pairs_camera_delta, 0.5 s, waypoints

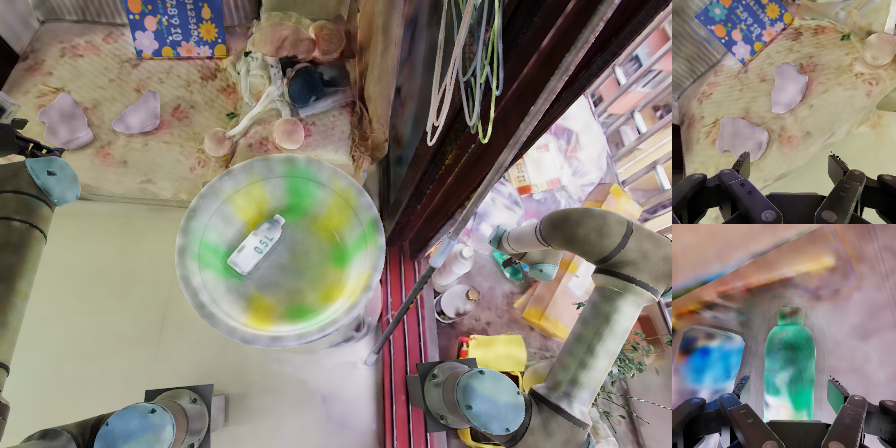R 712 156 1395, -5 42 91, -92 33 -21, 79. L -623 -181 734, -8 -22 97, 75 63 20, 83. Camera 1362, 5 -40 -92

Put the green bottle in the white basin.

R: position x=-2 y=+14 z=+30 grip=-40 | L: position x=+0 y=+0 z=+0 grip=+1
